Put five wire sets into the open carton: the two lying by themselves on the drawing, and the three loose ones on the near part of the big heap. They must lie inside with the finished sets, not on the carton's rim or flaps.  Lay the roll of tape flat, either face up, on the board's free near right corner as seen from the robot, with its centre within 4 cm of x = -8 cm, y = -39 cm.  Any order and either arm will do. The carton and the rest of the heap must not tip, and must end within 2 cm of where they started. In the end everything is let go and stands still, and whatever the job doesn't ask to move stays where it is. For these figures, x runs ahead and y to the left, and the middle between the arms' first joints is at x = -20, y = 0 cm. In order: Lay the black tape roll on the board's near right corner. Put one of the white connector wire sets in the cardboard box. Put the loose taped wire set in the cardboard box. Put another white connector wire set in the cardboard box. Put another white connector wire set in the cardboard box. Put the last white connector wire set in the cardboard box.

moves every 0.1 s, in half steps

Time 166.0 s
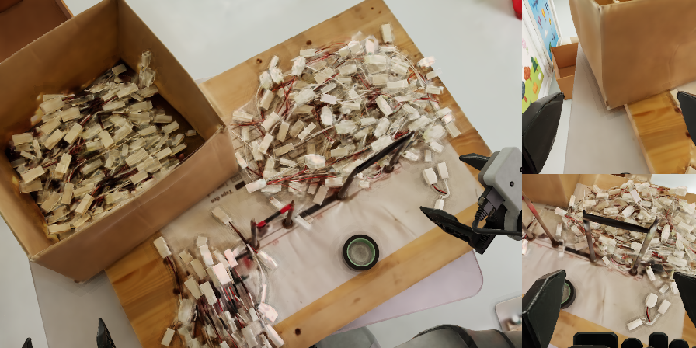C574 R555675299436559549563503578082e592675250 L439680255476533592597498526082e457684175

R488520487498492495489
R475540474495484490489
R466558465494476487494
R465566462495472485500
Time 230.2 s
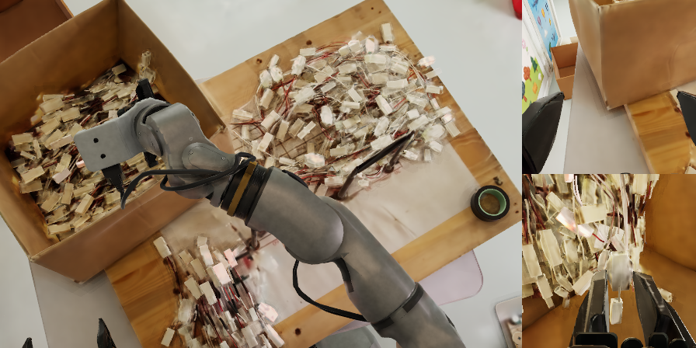C574 R455684325457581541468444576019e511653279 L439680256476533592597498526082e457684175

R506518508504500495490
R504520506504500495490
R502518505504500495490
R501516503504498495490
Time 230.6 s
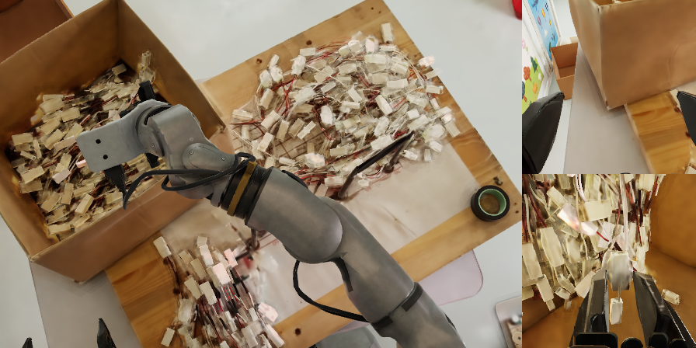C574 R455687325458581541467445577019e511655280 L439680256476533592597498526082e457684175

R503516503505498493490
R504516506505500493490
R504514506504500495490
R503512503504500495520
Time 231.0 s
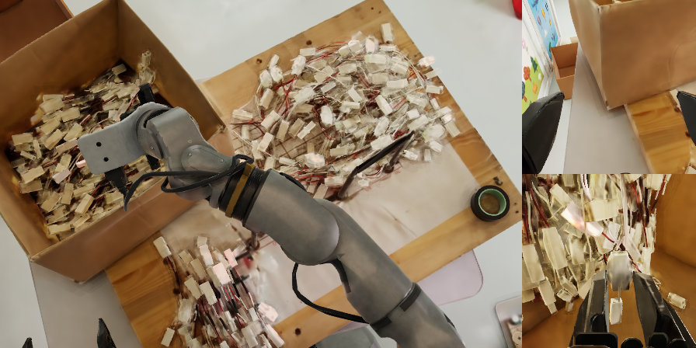C574 R455688325459581541467445576020e511656279 L439680256476533592597498526082e457684175

R505506504503500497520
R503504503505500498516
R502506501
R503506503
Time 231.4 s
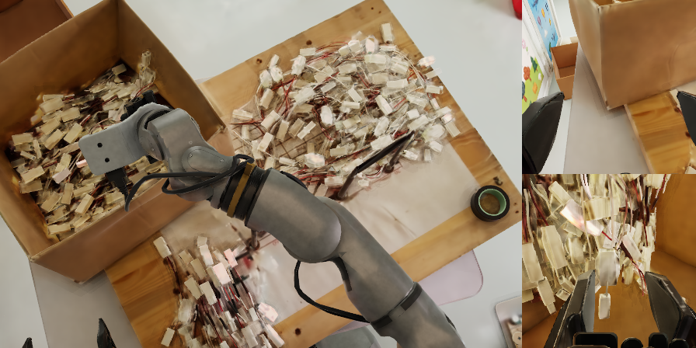C574 R455689325459581542467444576037e511656280 L439680256476533592597498526082e457684175

R503504503
hold
hold
hold
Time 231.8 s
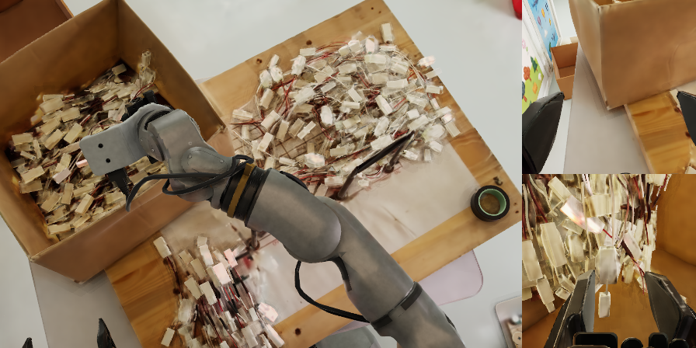C574 R455689326460581543466443575037e511655280 L439680256476533592597498526082e457684175

hold
hold
R512458491494502498500
R522414485490506499500
R549392481482514498500
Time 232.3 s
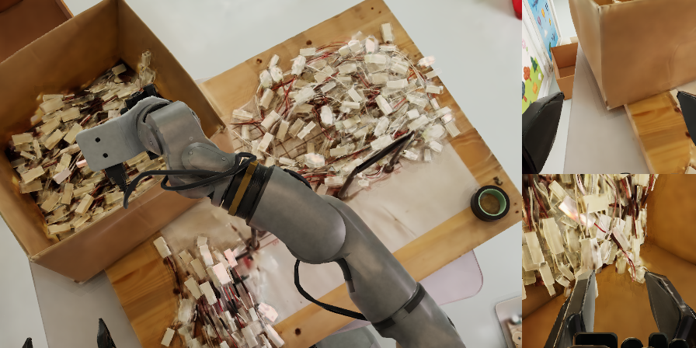C574 R458680324461583541467446577037e513651280 L439680256476533592597498526082e457684175

R571402478474518495500
R584430483473520493495
R574454475475512491495
R573466479479512493500
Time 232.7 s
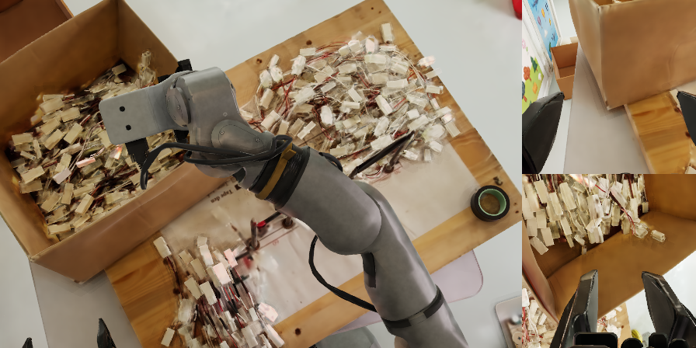C574 R470668323468588534474457586033e519642281 L439680256476533592597498526082e457684175

R546478482487508495500
R549490481486508493500
R562498481482510491500
R579494486480514491500
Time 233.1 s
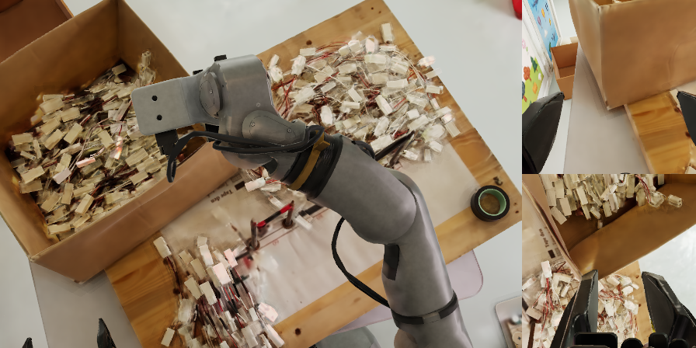C574 R483665321475593527479468592033e527638283 L439680256476533592597498526082e457684175

R550498486487508493500
R542516483486506493500
R550532484482510491500
R566542487477514492500e549494506
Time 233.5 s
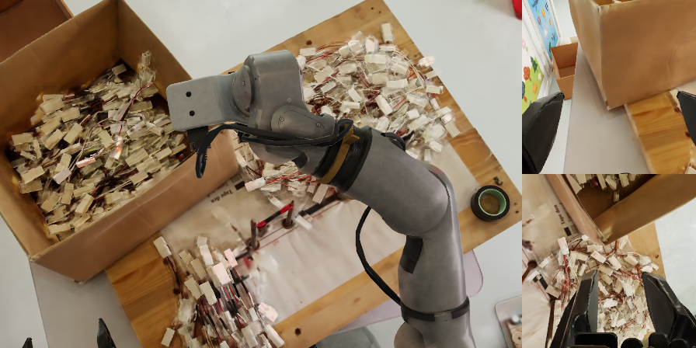C574 R493668319481596520484477596033e534637285 L439680256476533592597498526082e457684175

R543532487483508494500e530490500
R538540488483508494500
R537550490485508495500
R552560491481512493500
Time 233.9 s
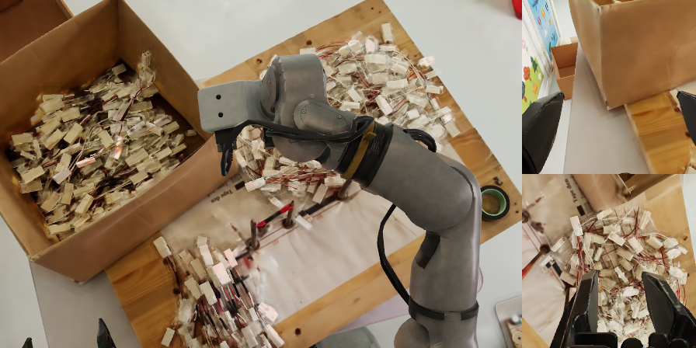C574 R501676318487598512490487599033e541637286 L439680256476533592597498526082e457684175

R531542490487508495500
R529540489489506496500
R537546492486508497500
R546554491484510497500
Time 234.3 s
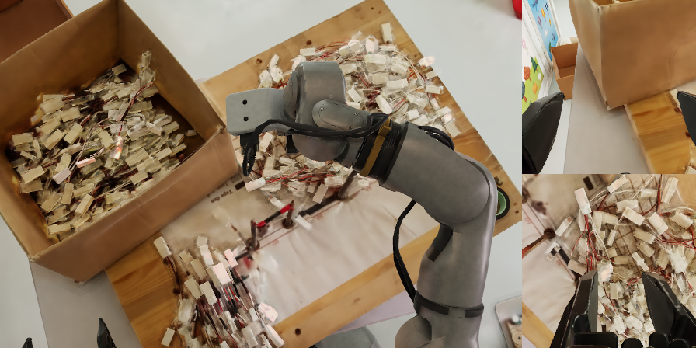C574 R510685317491600504496495600033e546641288 L439680256476533592597498526082e457684175

R528536493490506499500
R520530492492504499500
R515528495492502499500
R517528495491504501500e511504500
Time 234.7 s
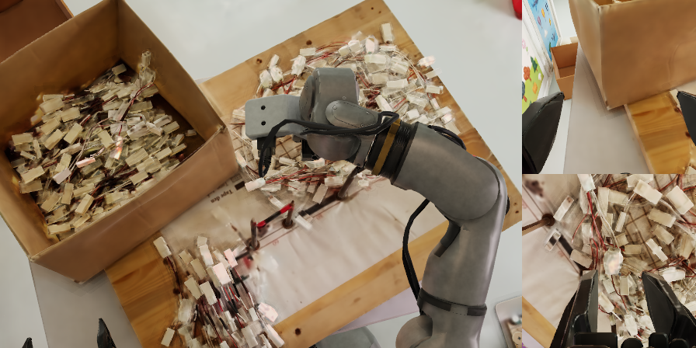C574 R515691317494600499500501600033e549643289 L439680256476533592597498526082e457684175

R512522496493502502500e509502499
R510518495493502502500
R506514496
R503512497496500501500
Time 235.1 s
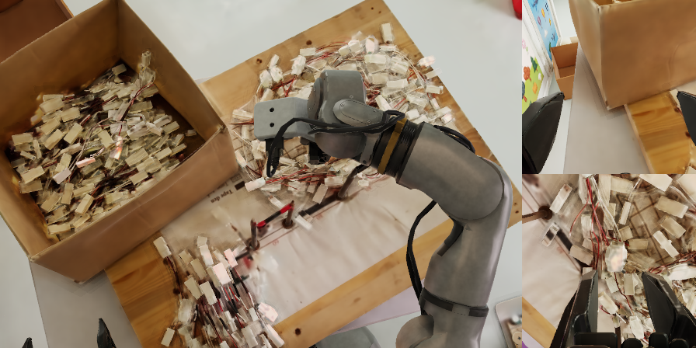C574 R517695316495600497502503600033e551644289 L439680256476533592597498526082e457684175

R503510497
R501508496496500501500
R501508498
R501508498497502503500
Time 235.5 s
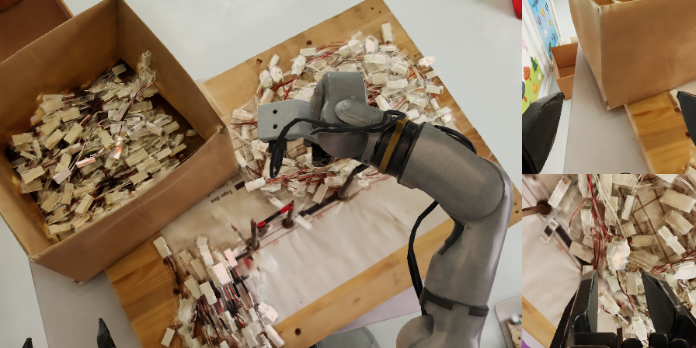C574 R519696316496600495502505600033e551644289 L439680256476533592597498526082e457684175

R501506498
hold
R495498496
R492498497
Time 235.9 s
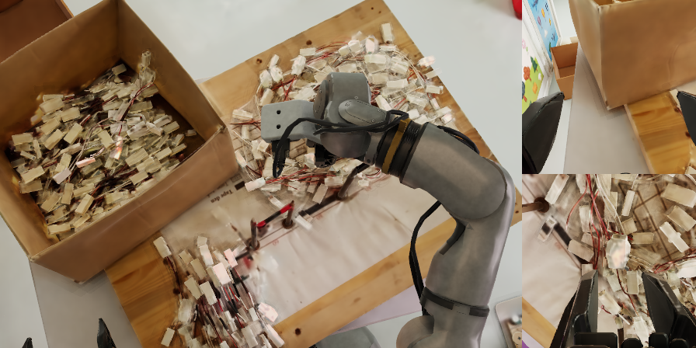C574 R520697316496600495503505600033e552645289 L439680256476533592597498526082e457684175

R492498497
R492498497
R492496497
R494498498
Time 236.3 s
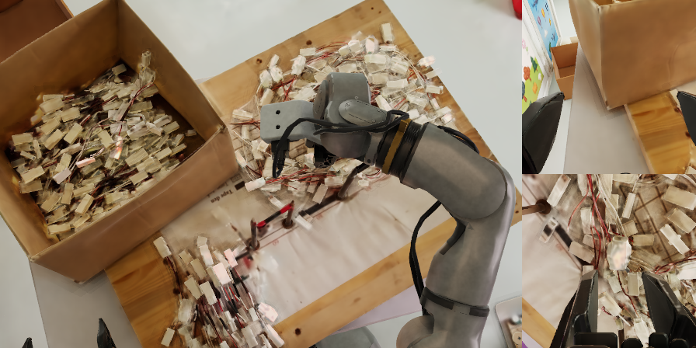C574 R519697316495600495503506600033e552645289 L439680256476533592597498526082e457684175

R496498499
hold
hold
hold
R496516501
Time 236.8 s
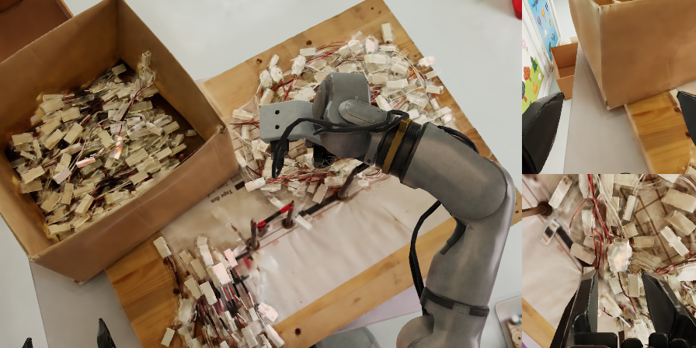C574 R519697316494600494503506600033e552645289 L439680256476533592597498526082e457684175

R494532500
R494538500
R492532497
R494524498
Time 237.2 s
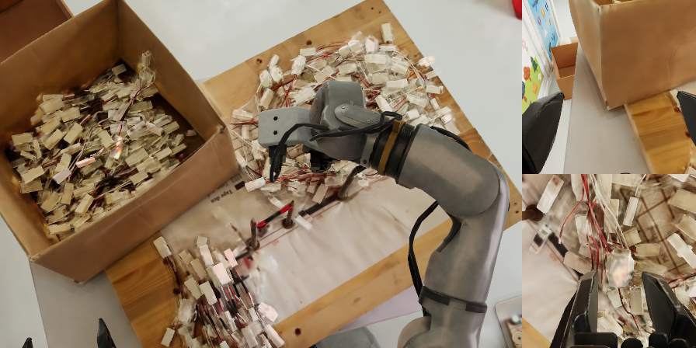C574 R518703316494600494503506600033e552648290 L439680256476533592597498526082e457684175

R495520496
R496512499501498498467
R495506496498498499467
R496502499498498499479
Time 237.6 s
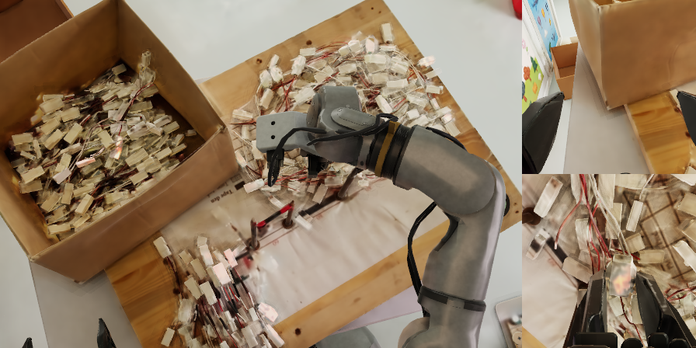C574 R518705316495600494503506600021e551649291 L439680256476533592597498526082e457684175

R500500500500500500479
R500500500501500498479
R502488501
R500474500
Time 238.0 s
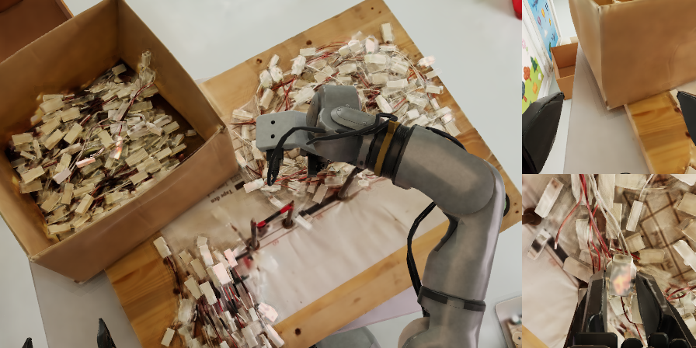C574 R518704315495600493503507600021e551648291 L439680256476533592597498526082e457684175

R500444500
R502424505
R506446506
R509478505
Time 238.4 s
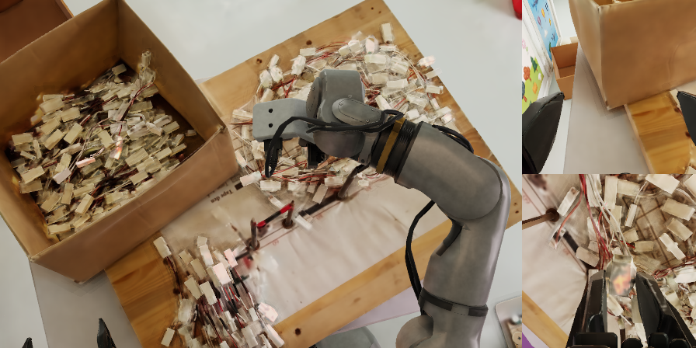C574 R517694315494600494502507600021e550644289 L439680256476533592597498526082e457684175

R508498503
R505498504
R503498503
R503498503
R503498503
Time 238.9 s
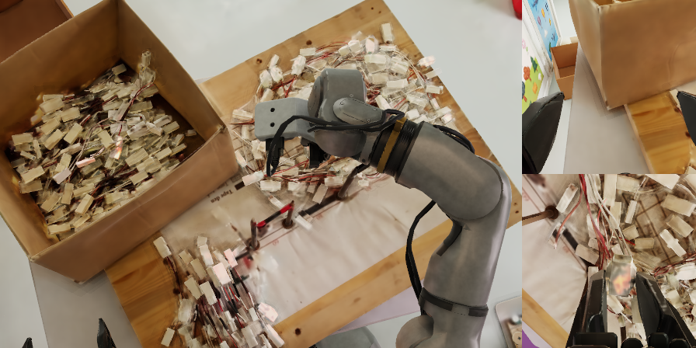C574 R518694315495600494503507600021e550643289 L439680256476533592597498526082e457684175

hold
hold
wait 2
R492452497509490510490
R487404493519482517490
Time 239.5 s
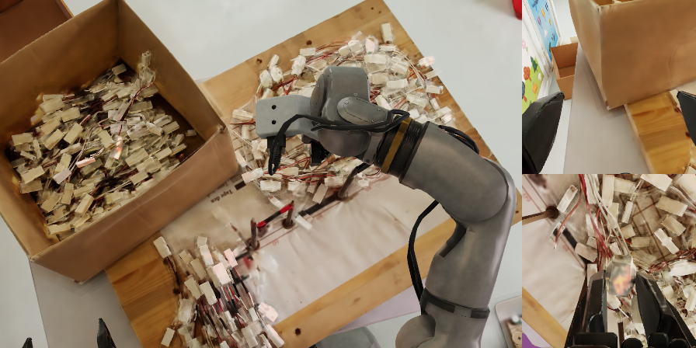C574 R517692316494600495502505600021e551643288 L439680256476533592597498526082e457684175

R467380486528478523490
R446388479528476518490
R421400478528480516490
R407410480529482514490
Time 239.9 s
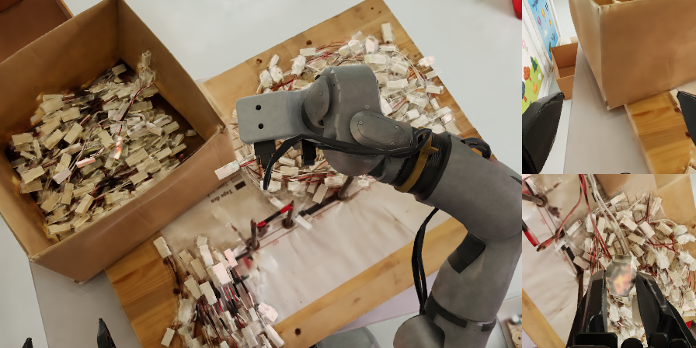C574 R507669312479597513487484598021e551634283 L439680256476533592597498526082e457684175

R410430490525488513490
R418450499524490511490
R423460503522492510490
R446470504516496508490
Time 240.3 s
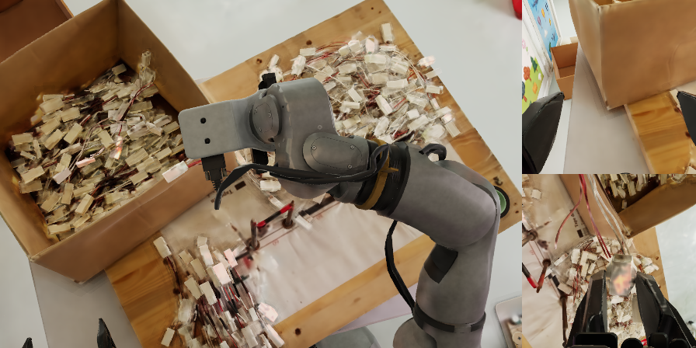C574 R492660311473593525481470593021e541630281 L439680256476533592597498526082e457684175

R440480507517494506490
R433486515520492505490
R416490515521488505490
R441494517515492505490
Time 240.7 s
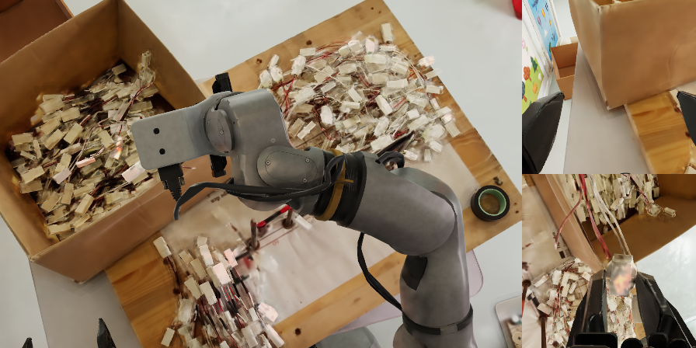C574 R480658312469589533476459588021e531631279 L439680256476533592597498526082e457684175

R445504523517494506490
R439516527520494503490
R426526529523490502490
R450516529516494503490
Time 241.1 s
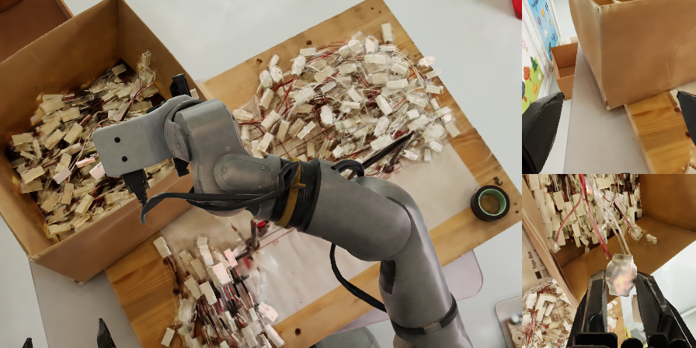C574 R469661315466585541471449581021e523635278 L439680256476533592597498526082e457684175

R455524533516494503490
R454536535518494502490
R446548538521492501490
R463532534516494502490
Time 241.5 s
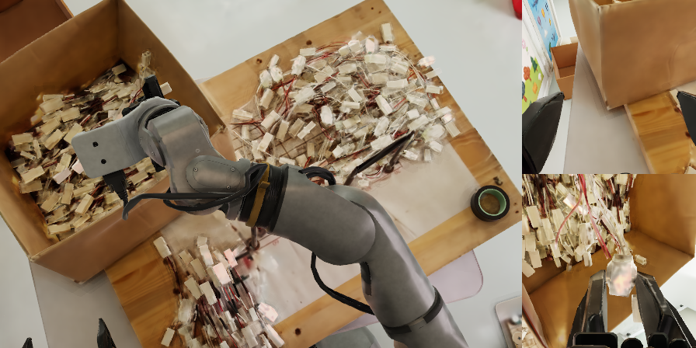C574 R460668319463581546467442575021e516641278 L439680256476533592597498526082e457684175

R468534531516494502490
R476538532516498502490
R477544530515498499490
R481536525513498498490
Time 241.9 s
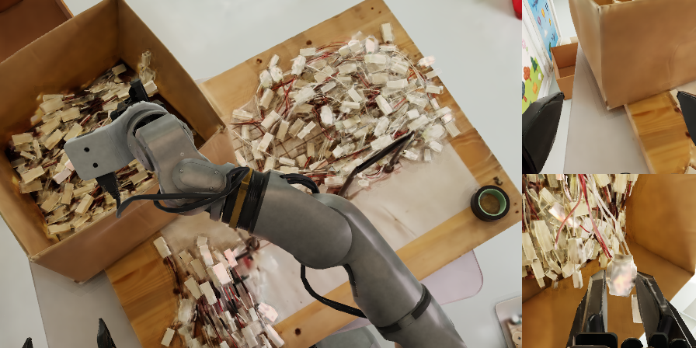C574 R455675323461577551465437569021e512647278 L439680256476533592597498526082e457684175

R489526526513498500490
R495522521511500500490
R497520514509500499490
R498516512509500499490
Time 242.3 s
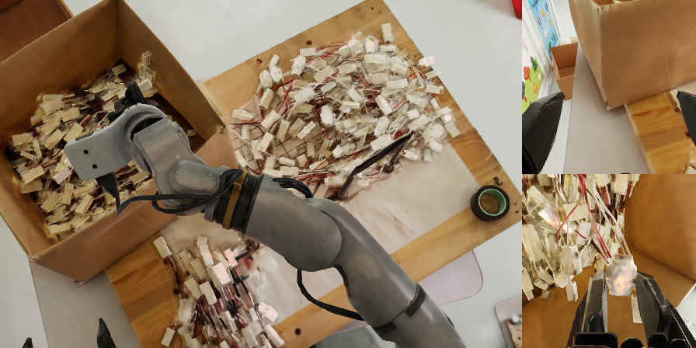C574 R453679325460574554465433565021e511650278 L439680256476533592597498526082e457684175

R499516510507500498490
R499514508507500498490
R500514506507500498490
R500512506507500498490
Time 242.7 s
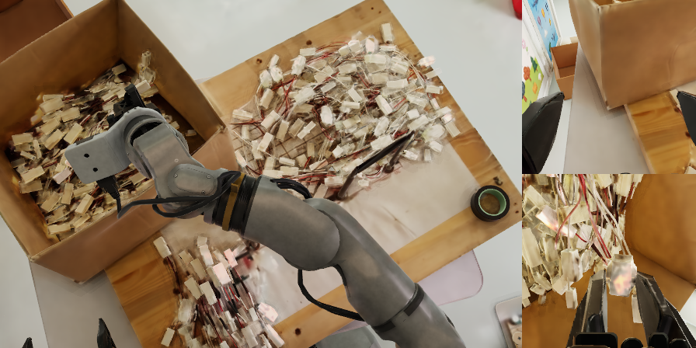C574 R452682325460573556464431563021e511651278 L439680256476533592597498526082e457684175

R502514507
R503510510
R502508507503500499520
R502504505503500499520
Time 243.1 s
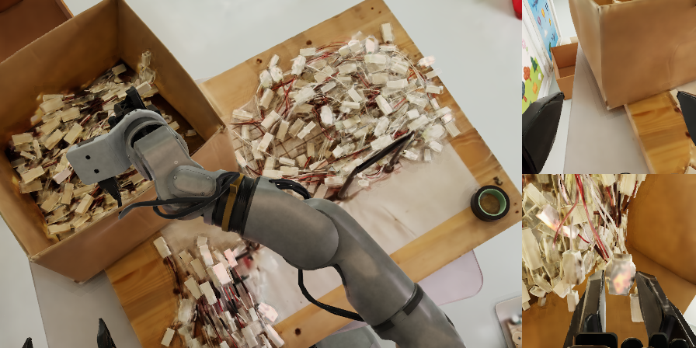C574 R452683326460572557464431562030e511652278 L439680256476533592597498526082e457684175

R502502505503500499516
R504502506
R504502506
R502502505
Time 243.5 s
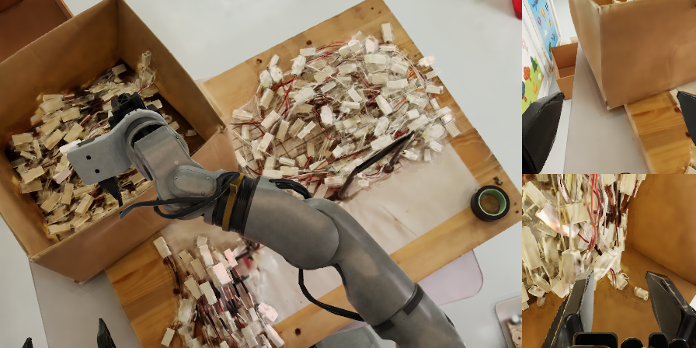C574 R453683326460572557463431562039e511652279 L439680256476533592597498526082e457684175

R503502503
hold
hold
hold
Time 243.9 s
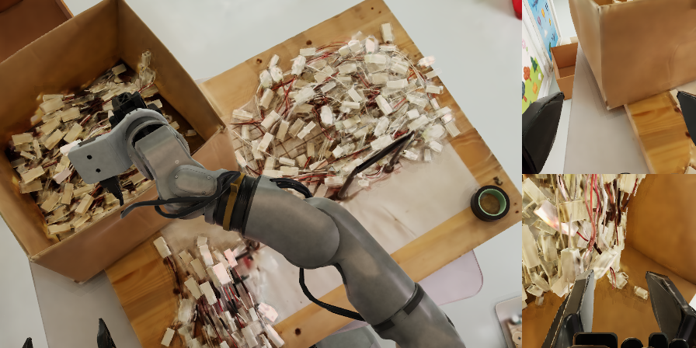C574 R453683326460572557463430562039e511651279 L439680256476533592597498526082e457684175

hold
R508462490492502504500
R518424479487502506500
R536406464474504514500
R546418453464504519500
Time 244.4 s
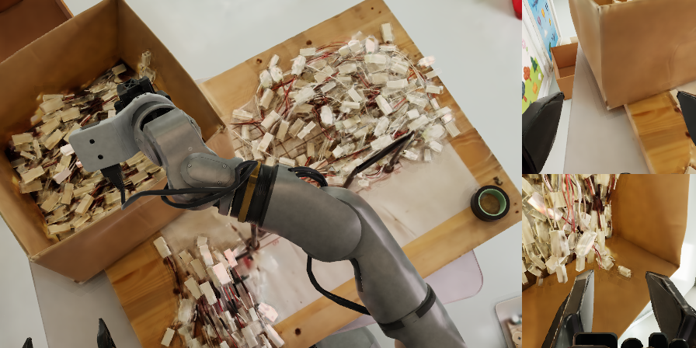C574 R458670325459574553470433568039e517644280 L439680256476533592597498526082e457684175

R556432443459504521500
R550438431457500521500
R527462446472496513500
R504484463485494507500
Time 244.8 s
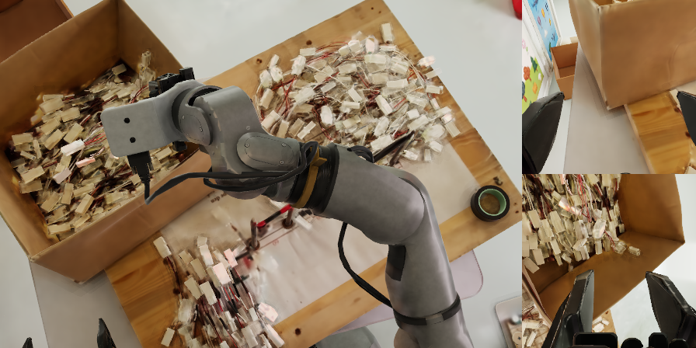C574 R467661319452578540479445581039e528637283 L439680256476533592597498526082e457684175

R492498480495494502500
R494496487
R495496490
R495496490
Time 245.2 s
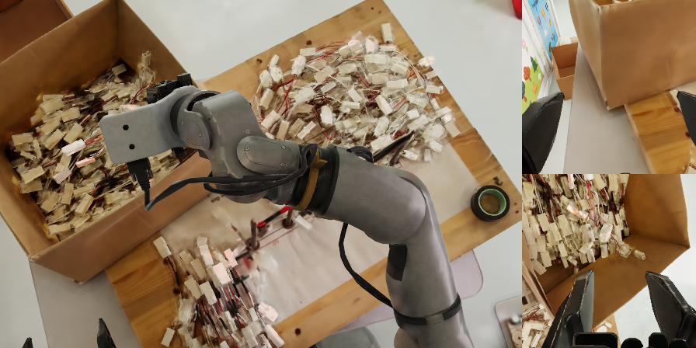C574 R467661317451578539478446581039e528637283 L439680256476533592597498526082e457684175

R496496494
R497496497
R499498497
hold
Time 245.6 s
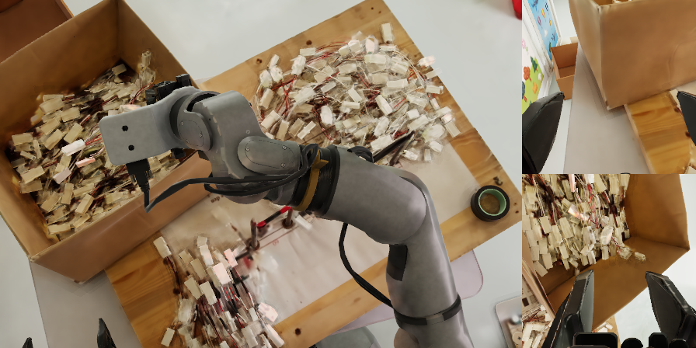C574 R467661317451578538478446581039e528637283 L439680256476533592597498526082e457684175

hold
hold
hold
hold
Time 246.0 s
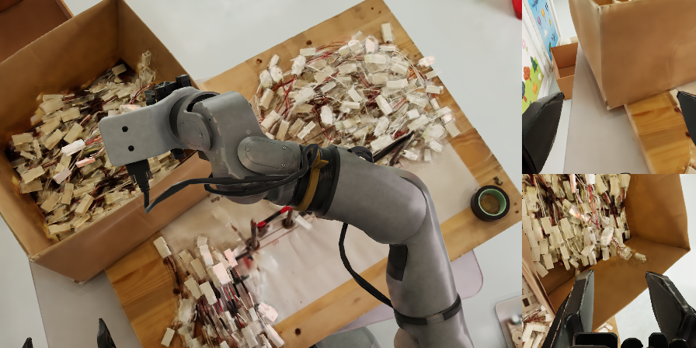C574 R467661317451578538477446581039e528637283 L439680256476533592597498526082e457684175

hold
hold
hold
hold
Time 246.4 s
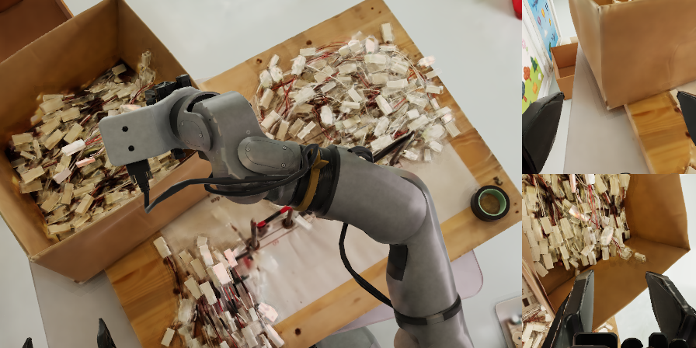C574 R467661317451578538477446581039e528637283 L439680256476533592597498526082e457684175

hold
hold
hold
hold
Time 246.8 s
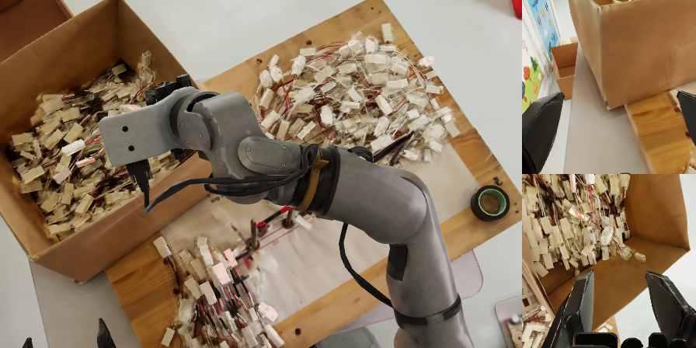C574 R467661317451578538477446581039e528637283 L439680256476533592597498526082e457684175

done
